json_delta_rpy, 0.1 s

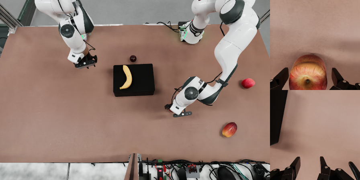R 364 -306 169, 0 1 -100, 31 -95 -1, 45. L 642 303 31, 0 0 -100, 15 -99 0, 89. Camera 854 23 1043, -33 -1 -94, 0 100 -1

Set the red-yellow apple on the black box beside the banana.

{}
